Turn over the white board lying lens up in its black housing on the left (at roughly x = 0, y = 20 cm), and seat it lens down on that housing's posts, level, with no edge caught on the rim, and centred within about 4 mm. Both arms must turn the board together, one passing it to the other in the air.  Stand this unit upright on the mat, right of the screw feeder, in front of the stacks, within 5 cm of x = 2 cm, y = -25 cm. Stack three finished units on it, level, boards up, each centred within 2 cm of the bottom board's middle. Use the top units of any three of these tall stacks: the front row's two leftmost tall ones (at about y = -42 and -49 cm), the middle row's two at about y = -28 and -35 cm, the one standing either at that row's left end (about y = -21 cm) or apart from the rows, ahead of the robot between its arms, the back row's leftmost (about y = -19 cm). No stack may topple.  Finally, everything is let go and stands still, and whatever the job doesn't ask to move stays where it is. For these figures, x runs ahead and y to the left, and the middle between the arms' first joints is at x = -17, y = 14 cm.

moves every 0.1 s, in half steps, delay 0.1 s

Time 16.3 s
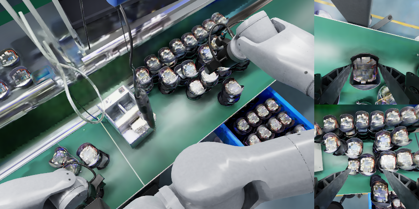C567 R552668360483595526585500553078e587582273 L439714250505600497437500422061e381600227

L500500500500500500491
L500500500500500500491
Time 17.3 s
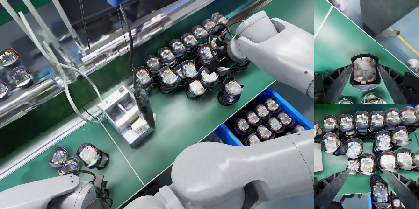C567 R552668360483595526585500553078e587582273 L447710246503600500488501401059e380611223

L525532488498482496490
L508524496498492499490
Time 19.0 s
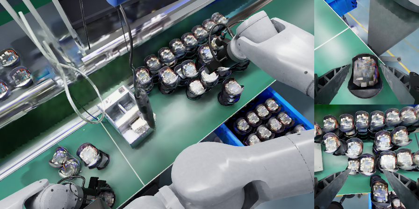C567 R552668360483595526585500553078e587582273 L453714245553585498496500400071e374615200

L493504500
hold
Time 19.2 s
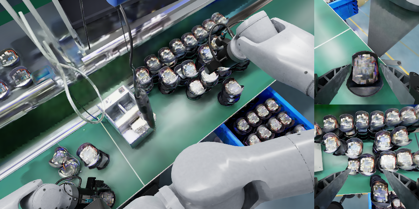C567 R552668360483595526585500553078e587582273 L452715245554584499497500400071e374616198

hold
hold
R500500500500500500491 L500500500500500500478
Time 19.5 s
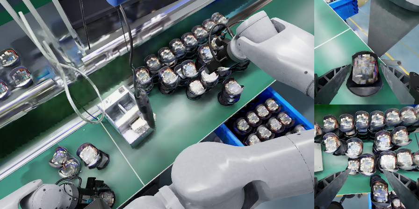C567 R552668360483595526585500553078e587582273 L452715245554584499497500400071e374616198

R500500500500500500491 L500500500500500500478
R500500500500500500495 L500500500500500500487
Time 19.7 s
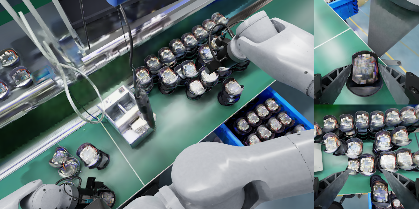C567 R552668360483595526585500553071e587582273 L452715245554584499497500400058e374616198

L500500500500500500492
L500500500500500500492
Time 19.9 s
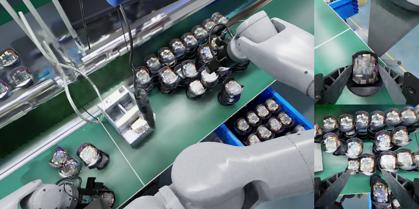C567 R552668360483595526585500553070e587582273 L452715245554584499497500400058e374616198

L500500500500500500492
R494518508 L500478500
R488534516500498500500 L500458500
R483548517 L520446517501490498490
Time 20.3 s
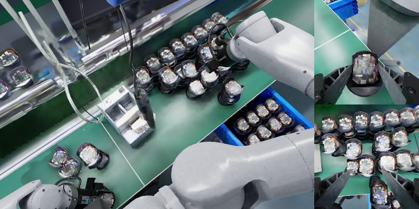C567 R551671362483595527585500553070e587584275 L452711244554584498497499400058e374614197

R483550517498496499500e486508541 L541446529501480498490
R486546512e486502537 L575468546503468500490
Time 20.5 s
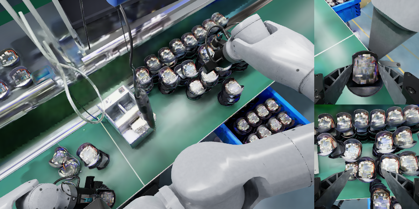C567 R549675364483595527584500554070e586585279 L455706247554584502506499400058e374614197

R494544505 L599488560503458500490
R496536502 L617496556500458497490
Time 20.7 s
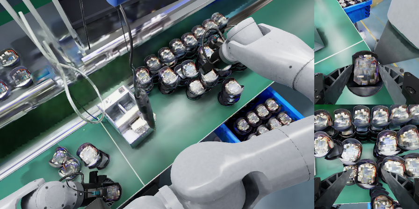C567 R549679365483595527584499555070e585585282 L464705255552585513523501403058e375619202

R497532498 L620496558500460497490e549618562
R498528496 L623496562501466496490e568626563
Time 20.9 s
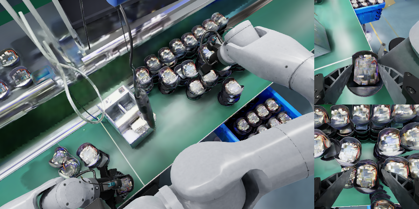C567 R548682365483595527584499555070e585586283 L471705260549585519535501406058e378626207

R500528497 L624494563499470494490
R500518497 L619494567499478494490
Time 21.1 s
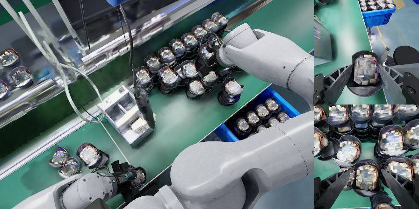C567 R548685365483595526584500555070e585587284 L484705268545585527549502413058e388641214

R500508497 L621494568499482494490
Re494490505 L615496574501484496490e599534599
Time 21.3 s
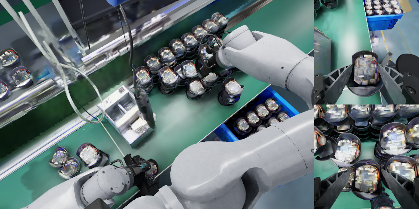C567 R548685365483595526584500555070e584587284 L496705275544585530556500417058e397649222

Re494488505 L612496577503490500490
R505504496 L605498579502494501490
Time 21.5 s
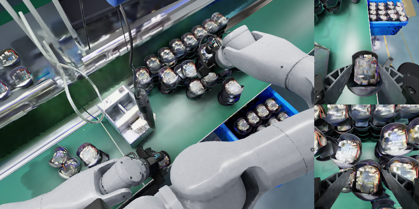C567 R548686365483595526584500555070e584586285 L506705283543584532560501420058e408652231

R504502498 L608496579
L596498585e592466585
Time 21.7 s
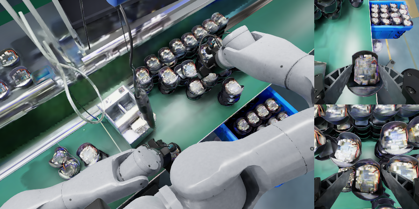C567 R548686365483595526584500555070e584586285 L517705291542584533560500420058e418652239

L586502590e583448583
L560512596
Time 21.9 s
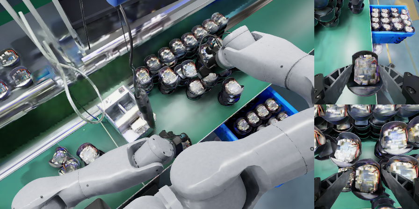C567 R548686365483595526584500555070e584586285 L526705300544584532561499420058e426649246

L547518597
L530530575
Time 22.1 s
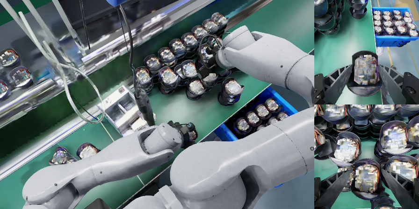C567 R548686365483595526584500555070e584586285 L531707309544584532560499420058e434644252

L520538555
L510538527e531482515
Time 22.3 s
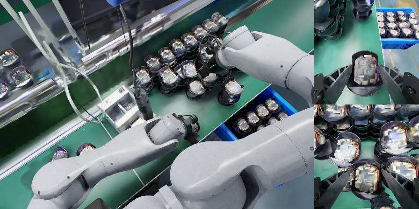C567 R548686365483595526584500555070e584586285 L533710314544584533560500420058e438642254

L504530512e517490507
L500516503
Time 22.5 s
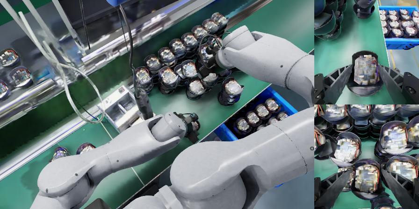C567 R548686365483595526584500555070e584586285 L533714316543584533561500420058e441641255

L500504500
hold
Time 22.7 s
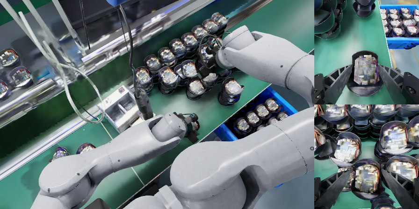C567 R548686365483595526584500555070e584586285 L533714316543584533560500420058e441640255

hold
R500500500500500500481 L501502498500500500525
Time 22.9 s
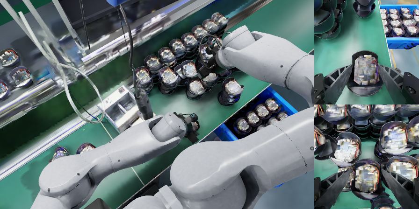C567 R548686365483595526584500555070e584586285 L533714316543584533560500420058e441640255

R500500500500500500481 L501502498500500500525
R500500500500500500489 L500476500500500500517
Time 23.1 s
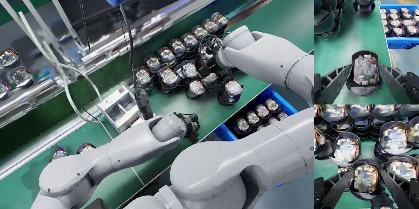C567 R548686365483595526584500555062e584586285 L533715316543584533560500420079e441640255

R500500500500500500489 L500450500
R500470500500500500489 L494434488
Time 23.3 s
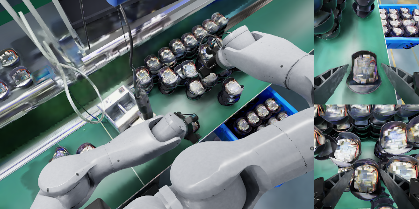C567 R548686365483595526584500555062e584586285 L534710316543584533560500420081e440640255

R500440500 L484432474
R491430481502492501490 L462450439
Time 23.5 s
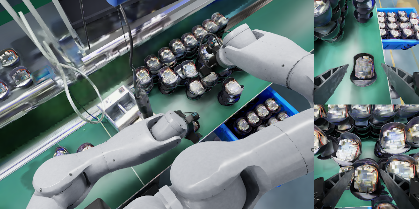C567 R548681365483595525584500555062e584584283 L532704313542585533561501420081e436640255

R481436457502484501490 L445466412e408508474
R468468416501470498490e494438449 L435480395e397502466
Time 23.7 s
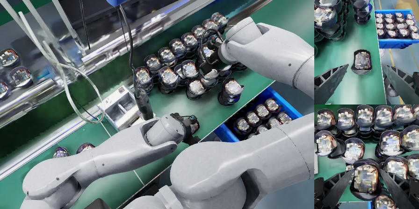C567 R546675360481595524580501560062e584580279 L527700304543584533561500421081e428641252

R459496388501460498490e492438445 L428478400503502500500
R459520368498458496490 L422480406505504493500
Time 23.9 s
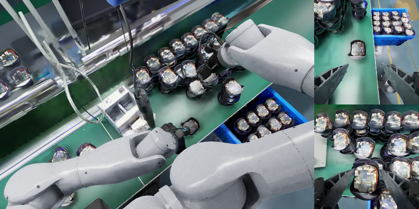C567 R541673350477595523571500571062e584574274 L520698294543584534561501420081e417642248

R461524372498460499490 L416482411505504489500e381468443
R462544385498468499490 L402484421505504489500e374446436
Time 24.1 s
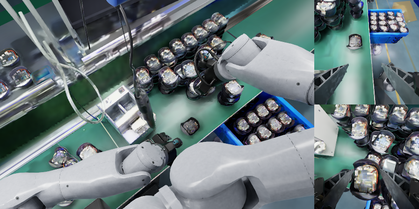C567 R538675341476595520562499578062e583571270 L514696287547582534560500420081e409641244

R468566399498476499490 L394484428509508491500
R469584412497484500490 L393486429510506490500
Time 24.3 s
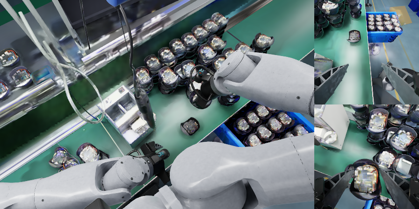C567 R533682328474595518552498586062e583569269 L503693278552578536557500418081e394634234

R473594424497490500490 L393486427509506487500
R477586442497492500490 L411488439507504490500
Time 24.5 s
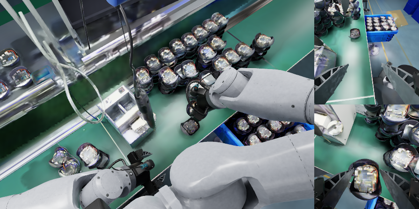C567 R531691322474595517549498587062e583572272 L493692270558573537554500416081e384628223

R483576458494494501490 L426492455503500495500
R491556479 L463496476
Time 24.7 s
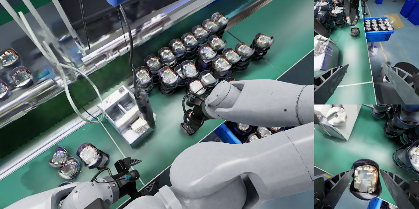C567 R530698317473595516547499588062e584575276 L486691265560571538553500415081e378623214

R497542490 L482500495e493498475
R498522496
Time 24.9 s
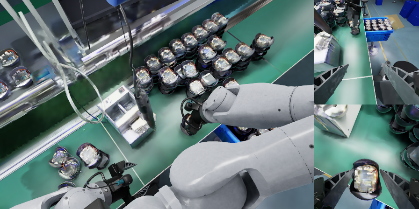C567 R529702317473595515547500588062e584578279 L484691264559571538554500416081e377622210

R498508496
hold
